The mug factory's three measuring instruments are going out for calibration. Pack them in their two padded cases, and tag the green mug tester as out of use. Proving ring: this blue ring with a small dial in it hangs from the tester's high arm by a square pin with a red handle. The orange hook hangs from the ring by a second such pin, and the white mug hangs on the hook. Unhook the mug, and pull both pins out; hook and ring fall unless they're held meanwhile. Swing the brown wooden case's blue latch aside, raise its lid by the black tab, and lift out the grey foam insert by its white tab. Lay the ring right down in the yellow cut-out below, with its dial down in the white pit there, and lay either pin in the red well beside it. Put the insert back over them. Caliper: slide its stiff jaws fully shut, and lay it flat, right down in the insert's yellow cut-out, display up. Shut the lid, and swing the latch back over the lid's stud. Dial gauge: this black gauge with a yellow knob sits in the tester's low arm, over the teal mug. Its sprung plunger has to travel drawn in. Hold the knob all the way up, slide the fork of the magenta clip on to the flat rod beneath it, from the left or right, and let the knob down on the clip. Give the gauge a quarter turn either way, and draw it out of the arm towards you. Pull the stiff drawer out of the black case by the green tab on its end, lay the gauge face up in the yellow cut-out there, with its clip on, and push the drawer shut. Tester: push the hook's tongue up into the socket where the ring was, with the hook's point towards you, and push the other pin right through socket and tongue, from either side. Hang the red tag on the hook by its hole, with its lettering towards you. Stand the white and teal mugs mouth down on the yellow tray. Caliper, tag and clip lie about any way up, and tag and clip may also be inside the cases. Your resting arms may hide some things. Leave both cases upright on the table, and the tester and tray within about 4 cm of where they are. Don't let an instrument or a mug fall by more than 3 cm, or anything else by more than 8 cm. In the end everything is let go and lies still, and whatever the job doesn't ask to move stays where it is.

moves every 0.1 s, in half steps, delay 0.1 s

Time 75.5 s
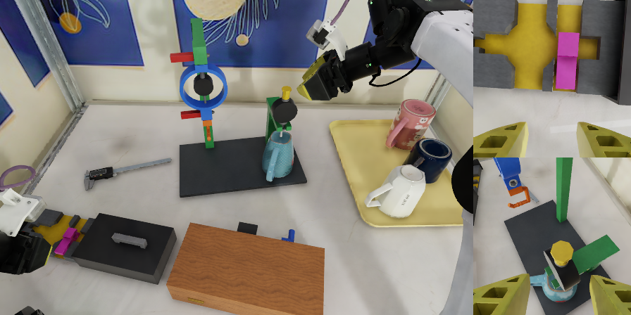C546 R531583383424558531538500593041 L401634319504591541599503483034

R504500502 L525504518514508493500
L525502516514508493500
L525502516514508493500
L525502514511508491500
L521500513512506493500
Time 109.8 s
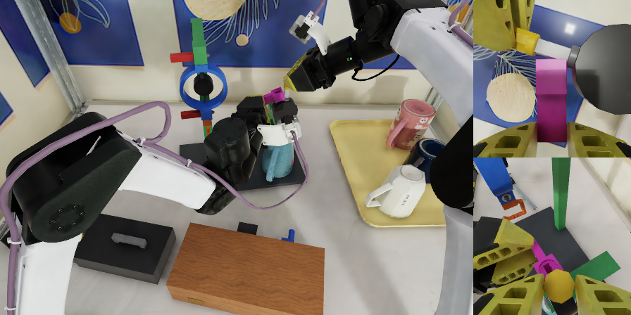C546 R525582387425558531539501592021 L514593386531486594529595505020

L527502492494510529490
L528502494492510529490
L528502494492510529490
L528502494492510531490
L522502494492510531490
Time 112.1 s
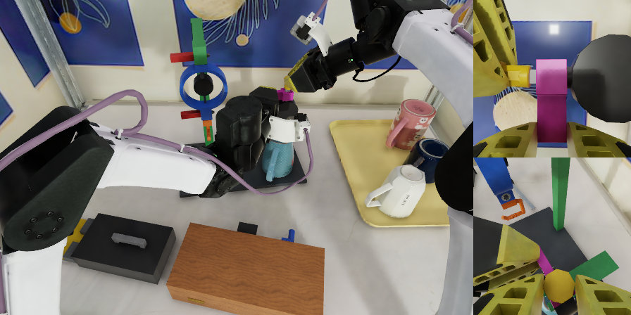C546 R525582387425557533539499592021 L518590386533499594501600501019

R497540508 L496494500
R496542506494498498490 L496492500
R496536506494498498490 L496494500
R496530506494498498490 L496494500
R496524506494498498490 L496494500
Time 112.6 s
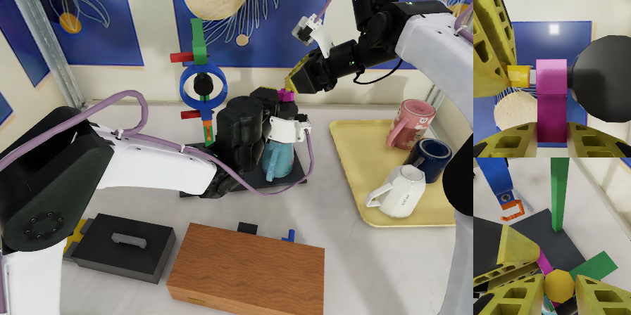C546 R525582387425556534540498592021 L518590386533499594500600501019

R496522506492498499490 L496494500
R496522506494498498490 L496494500
R496522506494498498490 L496494500
R496522506492498499490 L496494500
R496522506494498498490 L496494500
R496522506494498498490 L498494498
R497522508492498499490 L498494498
R497522508492498499490 L498494498
R499520508492500501490 L498494500
R499520508 L500496500
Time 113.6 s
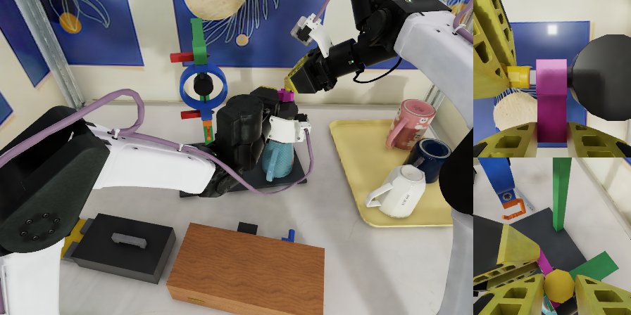C546 R525582386425557533538498592021 L518590386534500594499600500020

R498520506 L500496500
R498520506 L500496500
R498520506 L500496500
R498520506 L500496500
R498520506 L500496500
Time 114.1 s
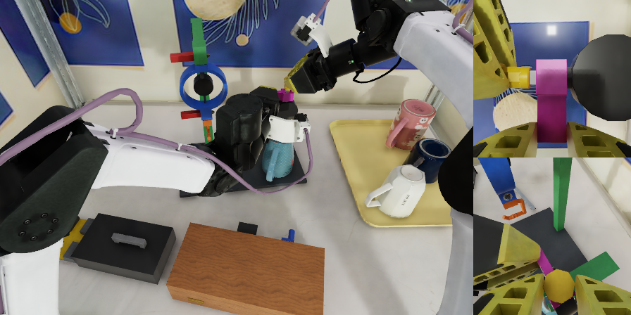C546 R525582386425557532538498592021 L518590386534501594498600500020

R498518506 L500496500
R498518506 L500496500
R498516506 L500496498
R498514504 L500496498
R498510502 L500496498
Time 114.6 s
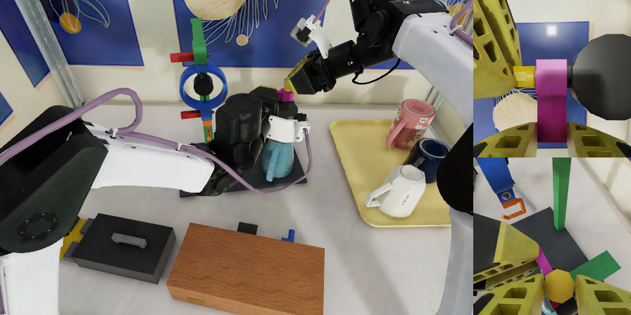C546 R525583387424557532539500592021 L518590386534501594498600500020

R500508502 L502496498
R500508502 L502496498
R500508502 L502496498
R500508502 L500496500
R500508502
R500508502
R500506502
R500506502
R502506500
R502504500
R502504500
hold
L500496500500498498526
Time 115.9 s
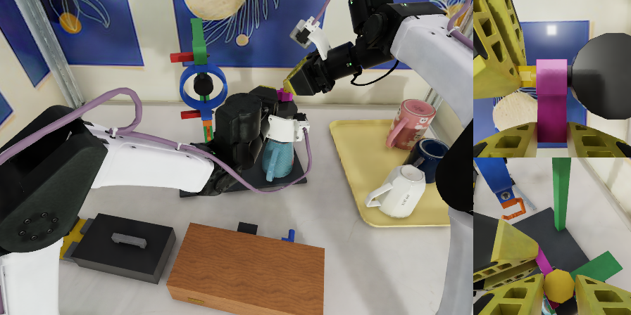C546 R524584387424557531538501592021 L517590386534501594498600500020

L500496500500498498526
L500496500500500500518
hold
hold
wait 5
L495498488500498498500
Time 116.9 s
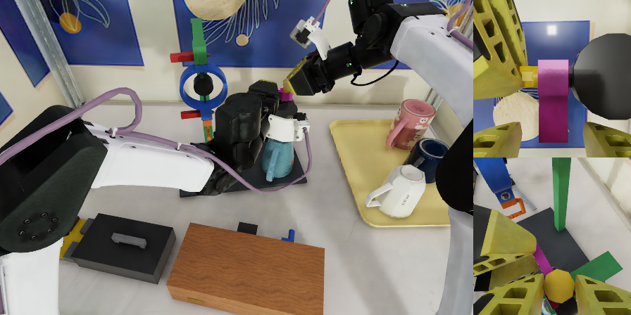C546 R524584387424557531538501592021 L517590386534501594498600500044

L490498477
L488502467
L487514463
L485522465
L486520471
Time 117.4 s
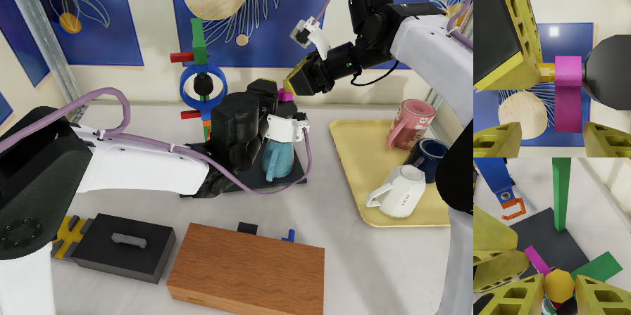C546 R524584387424557531538501592021 L517587383535500594499600501044

L484520473
L486520475
L486520475
L486520477
L489518483
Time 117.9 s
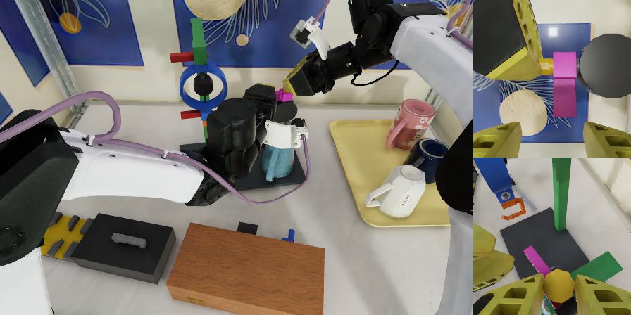C546 R524584387424557531538501592021 L516587379535500594499600500044

L489518489
L491518491
L491518491
L491518491
L491520491
L493516492
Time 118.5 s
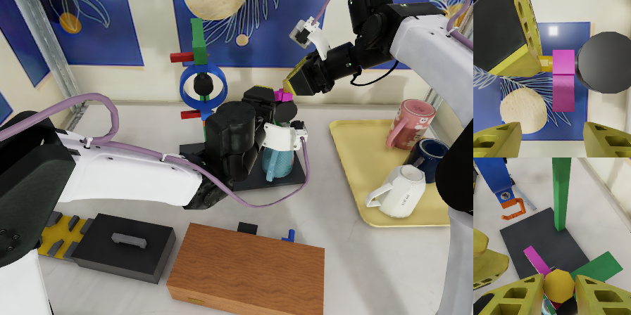C546 R524584387424557531538500592021 L515588378535500594499600500044

L496508496
hold
hold
L500504500
L500504500
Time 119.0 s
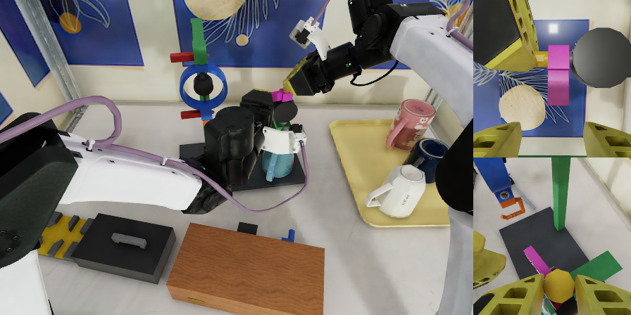C546 R524584387424557532539500592021 L514589377533500594500600500044

L502504500
hold
L502504500
hold
L502504500
L502504500
hold
L500504502
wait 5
R500500502500516500490 L475504488487494493500
R500500502500530500490 L450506474477486484500
R502500506500544500490 L425506461468478476500
R503500514498554500490 L417500458466474468500
R505498518494560502490 L415506458461472467500
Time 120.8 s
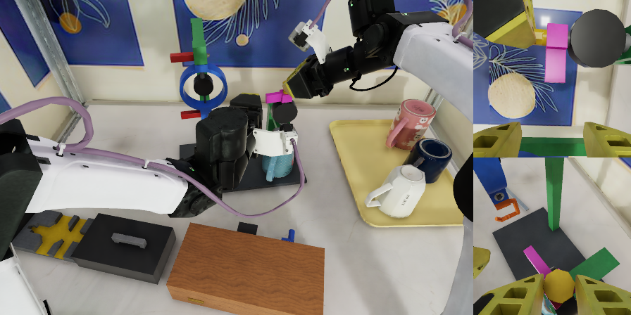C546 R524584386428557541548497588021 L507588373529506596508599491044

R507500520492562505490 L413522458458470471500
R509498519494564506490 L411532456456470473500
R509498517496564506490 L410538454454470475500
R509498517496564506490 L408542453454470475500
R511498517496564506490 L406542453452470475500
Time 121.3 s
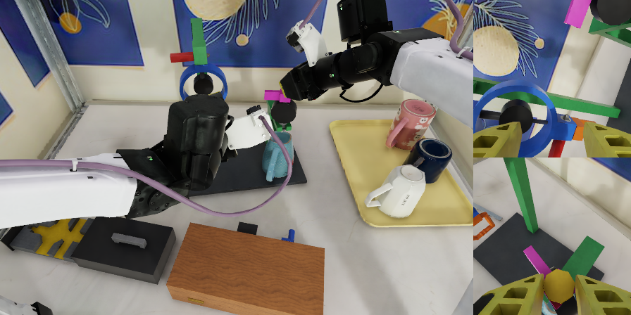C546 R524584387445558561573497568021 L492586365517522596534590474044

R513498517499564508490 L404540453452468475500
R513498517501564508490 L402534453454468475500
R513498515501564508490 L402524455456468473500
R515498515502564506490 L402514455458468471500
R515498515502564506490 L408508454458470469500
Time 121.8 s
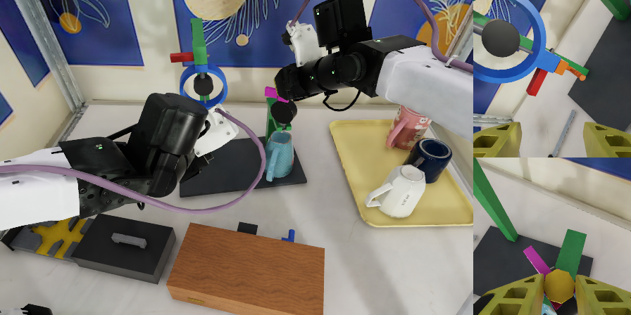C546 R524584388468559574591498541021 L476590356507543590554574460044

R515498515503566508490 L410510450456472469500
R515498517503566508490 L412512448454472469500
R515498517502566506490 L414514444454474469500
R515498517504566506490 L416512442454476469500
R515498517504566506490 L417512440454476469500
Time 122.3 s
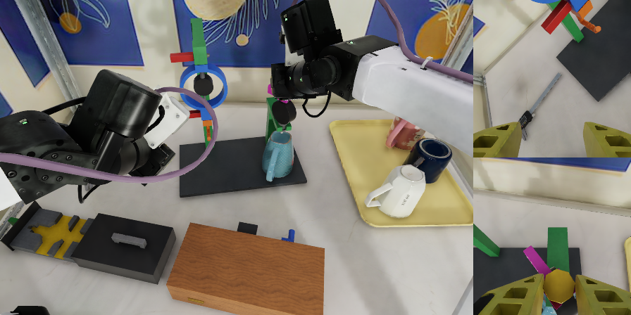C546 R525584388493559580600499509021 L459590348503562579576550458044

R515498517506566506490 L419510438454478469500
R517498515506566504490 L425510435454478469500
R517498513508564503490 L433512437456482469500
R517498511508558503490 L446510440460486473500
R517498507508552501490 L458508445464490475500
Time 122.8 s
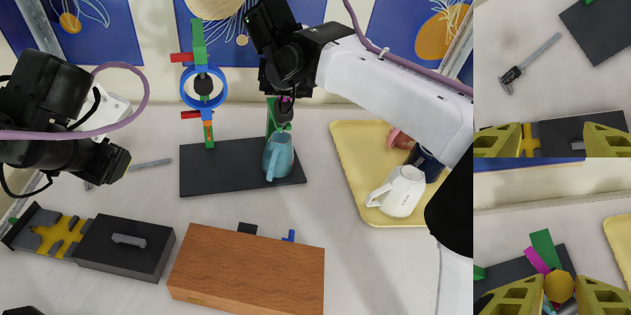C546 R525584389519560578597499477021 L442591341503577563591525466044

R514498505510538501490 L479504457475498482500
R512498505510528499490 L485500463479500485500
R510498505510520499490 L487498465481502487500
R509498509508514497490 L484494469483500487500
R505498512510512497490 L486494471485502489500
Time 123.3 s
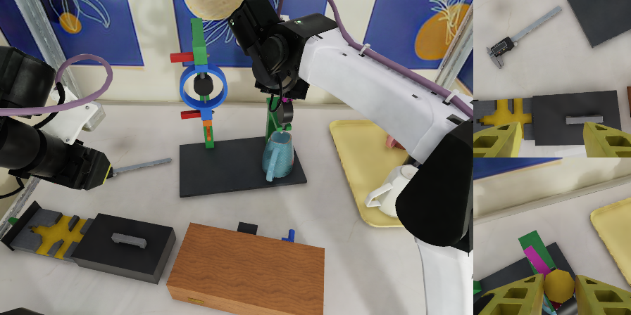C546 R527584388529560574593501463021 L435593336507585553595510472044

R505498512510512495490 L488494473487504491500
R505498512508510495490 L490494473487504493500
R503498510506508498490 L490492475487504493500
R505498508504504500490 L490492475489504493500
R505498508 L494494478490506495500
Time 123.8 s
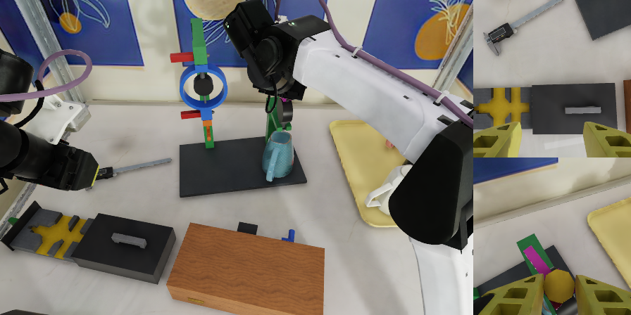C546 R527584389533558574592500460021 L432593333509587549597504476044

R505498508 L501496482492508497500
R505498508 L505494484494510498500
R502498506 L503492488496508498500
R500498506 L501492488496506498500
R500498506 L501492488496506498500
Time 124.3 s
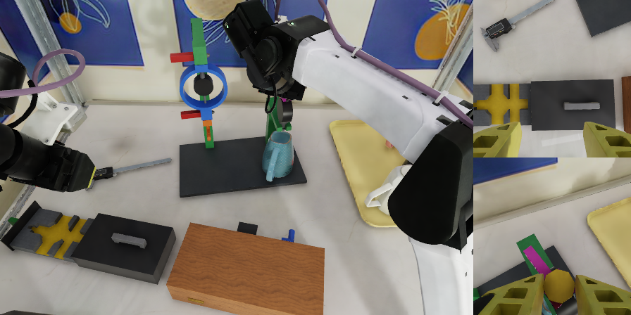C546 R527584389533558574591500459021 L431593332511588547597501475044

R500498506 L501494490496506500500
R500498504 L501500492496504500500
R500498504 L502502496
R500498504
R500498504
